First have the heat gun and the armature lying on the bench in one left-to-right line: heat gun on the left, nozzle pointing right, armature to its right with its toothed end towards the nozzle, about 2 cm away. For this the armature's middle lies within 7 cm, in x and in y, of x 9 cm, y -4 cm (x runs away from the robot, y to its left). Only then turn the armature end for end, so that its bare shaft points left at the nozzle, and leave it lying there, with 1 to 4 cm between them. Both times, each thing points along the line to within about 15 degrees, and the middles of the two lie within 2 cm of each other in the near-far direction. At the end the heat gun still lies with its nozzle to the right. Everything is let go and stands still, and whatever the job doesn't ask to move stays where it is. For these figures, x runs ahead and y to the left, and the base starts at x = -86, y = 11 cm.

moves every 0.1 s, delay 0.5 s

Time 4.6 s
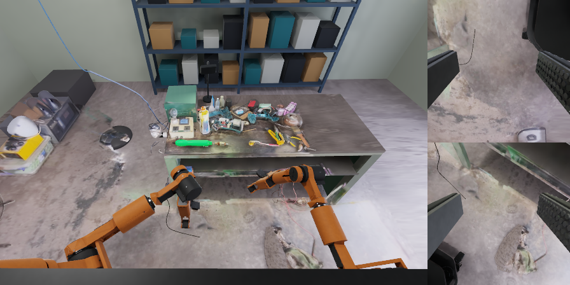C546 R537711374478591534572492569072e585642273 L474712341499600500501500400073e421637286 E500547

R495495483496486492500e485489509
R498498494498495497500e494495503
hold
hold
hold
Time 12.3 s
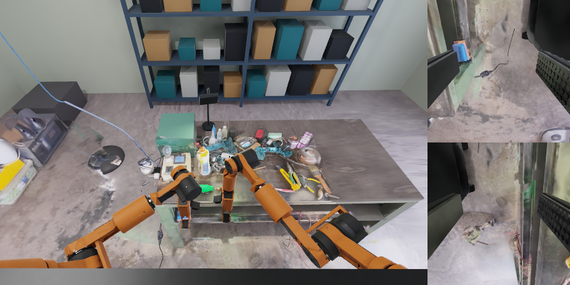C546 R514712346499600499506501600072e564631288 L474712341499600500501500400073e421637286 E500547

B520502500
B520502500
B520502500
B520502500
B520501500
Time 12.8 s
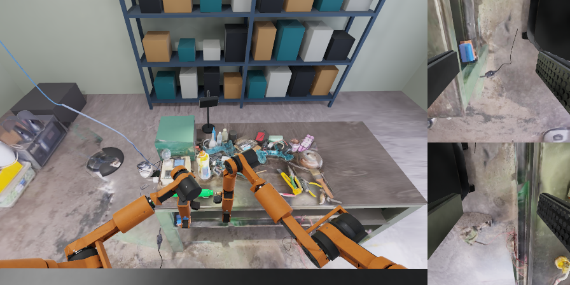C546 R514712346499600499506501600072e564631288 L474712341499600500501500400073e420637286 E500547

B520501500
B520501500
B520501500
B520501500
B520502500
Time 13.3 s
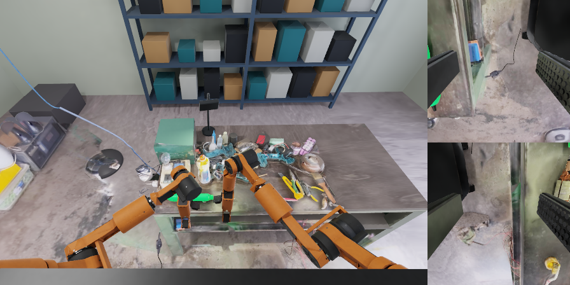C546 R514712346499600499506501600072e564631288 L474712341499600500501500400073e421637286 E500547

B520502500
B520502500
B520501500
B520501500
B520501500
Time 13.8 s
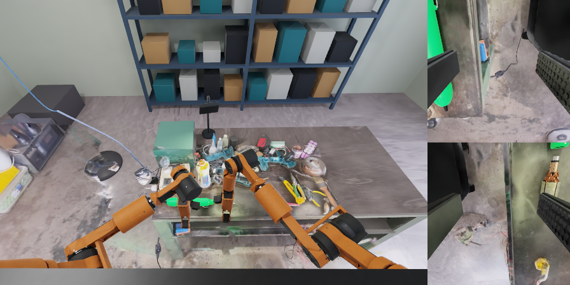C546 R514712346499600499506501600072e564631288 L474712341499600500501500400073e420637286 E500547

B520501500
B520501500
B520502500
B520502500
B520502500
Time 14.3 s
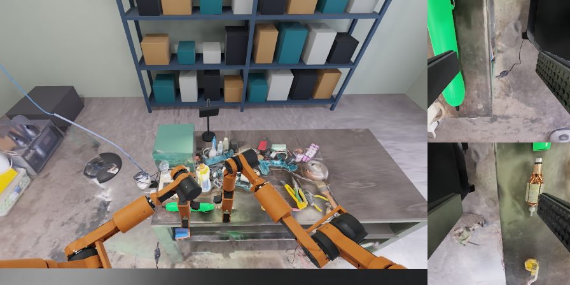C546 R514712346499600499506501600072e564631288 L474712341499600500501500400073e421637286 E500547

B520502500
B520501500
B515501500
B511501500
B506501500
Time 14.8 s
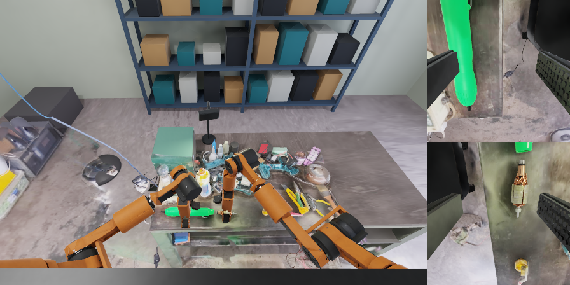C546 R514712346499600499506501600072e564631288 L474712341499600500501500400073e421637286 E500547

hold
hold
hold
hold
R502506501 L497502508506500500482
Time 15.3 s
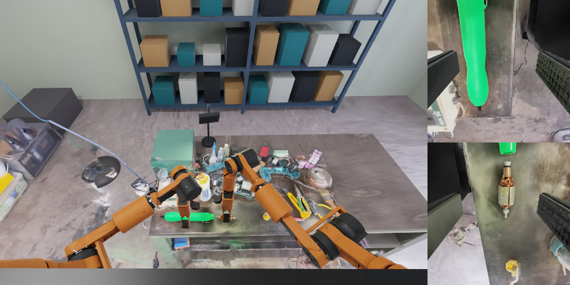C546 R514712346499600499506501600072e564631288 L474712341499600500501500400073e420637285 E500547

R504513503 L495504515512501500482
R505521504501500499500 L494514516514501500487
R505527504 L494521516513500500500
R503517502 L496514509508500500500
R502513501 L498513504504500500500
R501515501 L498517504503500501500
R501514501e502497505 L498517504503500501500
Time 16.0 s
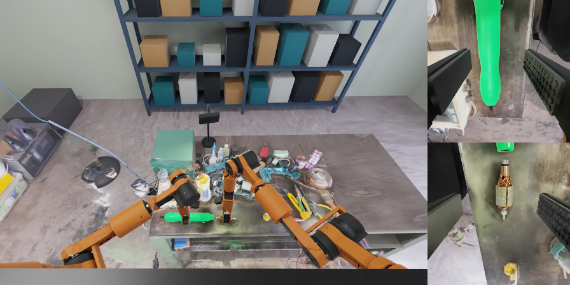C546 R515717347500600500506500600072e564631288 L473714346500599514500514401052e418639283 E500547

R501511501e502497505 L499514503503500500500e503505490
R501507502 L499509502e504504490
R500506500 L499508500
R500505500 L501507500
R500505500 L501506500
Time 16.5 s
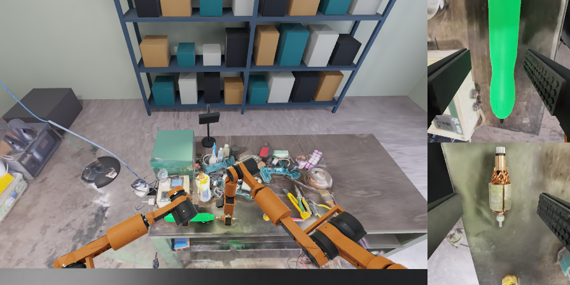C546 R516726348500600500506500600072e564630288 L472722350500597524500524403054e415642278 E500547

R500504500 L500505500
R500503500 L499505500
R500503500 L500505500
R500503500 L500505500
R500503500 L500504500
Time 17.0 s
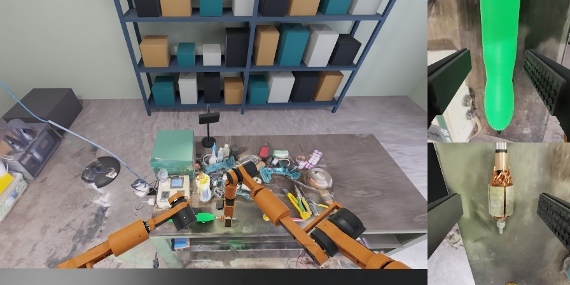C546 R517730348500600500506500600072e564630289 L471727350500597525500525403054e415643276 E500547

hold
hold
hold
hold
R500500500500500500460 L500500500500500500460
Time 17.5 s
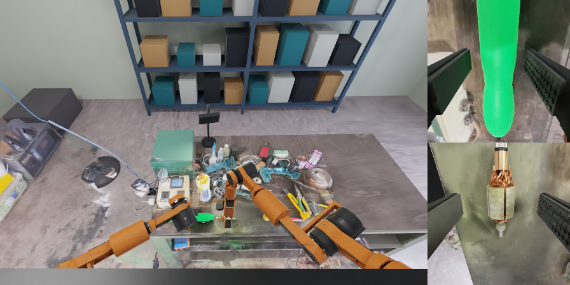C546 R517731348500600500507500600072e563629289 L471729350500597526499526403054e416643276 E500547

R500500501500500500460 L500500500500500500460
R500500500500500500460 L500500500500500500460
R500500500500500500460 L500500500500500500465
R500500500500500500473 L500500500500500500465
R500500500500500500474 L500500500500500500465
R500500500500500500474
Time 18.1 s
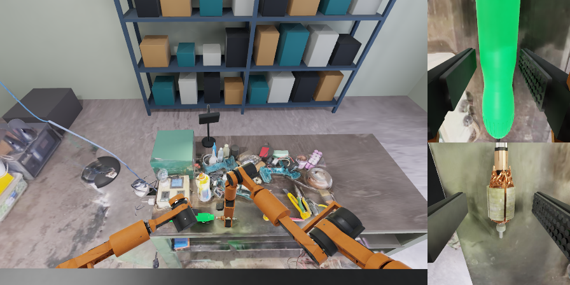C546 R517731348500600500506500600046e563629290 L471729350500597526499526403035e416643276 E500547

R503495500 L500495500
R506489500 L500490500
R517489500500498500490 L503489499
R525492500500496500490 L505490499500499500490
R519496499 L503494499
R515500499500498500490 L509499498501499500490
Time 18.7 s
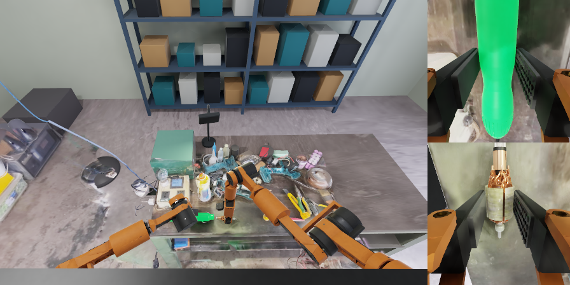C546 R516730348500600500506500600027e565630289 L471729350499597525499525403035e416643276 E500547

R515501499500497500490 L514501497
R510501499 L512501497
R506503500500498500490 L509502497500499500490
R502505500 L508504497
R501505500 L508504498
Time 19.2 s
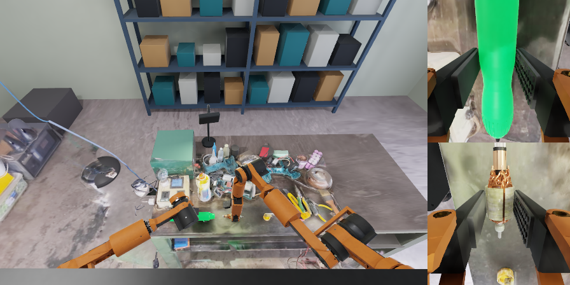C546 R524726349500600501501499600027e572633288 L473726349498597526501526403035e417643275 E500547

R501504500 L506503499
R501502500500499500490e503498504 L504502500
R500503500e503498505 L502503500
R501504501 L500505500
R500504501 L500505500
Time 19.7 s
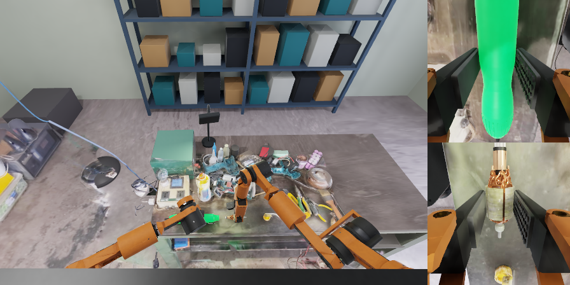C546 R527728348500600501498499600027e574635287 L478728347498597525502525403035e421643275 E500547

R500505500 L500504500
R500503500 L500502500
hold
hold
hold
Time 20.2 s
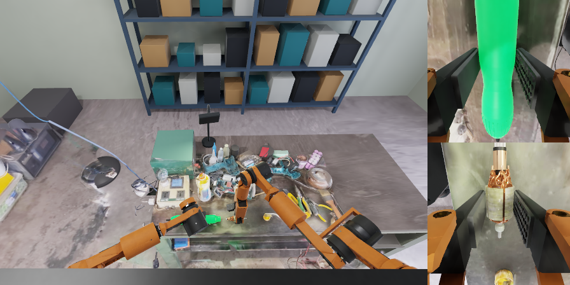C546 R528730348500600500497500600027e575635287 L479729347498597526502526403035e422643275 E500547

R500500500500500500540 L500501500500500500538
R500500500500500500540 L500500500500500500538
R500500500500500500540 L500500500500500500535
R500500500500500500524 L500500500500500500516
R500500500500500500510
hold
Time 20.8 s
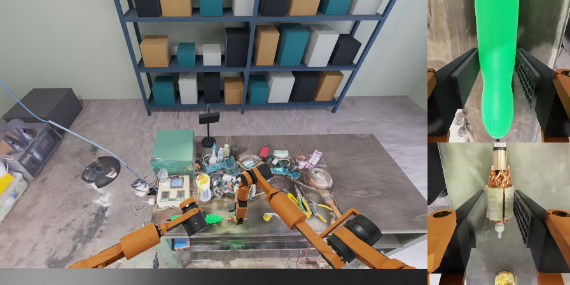C546 R528731348500600500497500600029e575635287 L479729348499597526502526403036e423643275 E500547

hold
hold
hold
L500491498
L500481495
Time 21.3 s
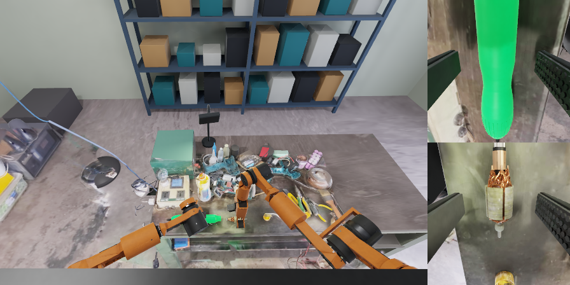C546 R528731348500600500498500600070e575635287 L479730348499597526502526403071e423643275 E500547

L501475493
L500476493
L500480494
L500485496
L500488497
L500489497
L500491497
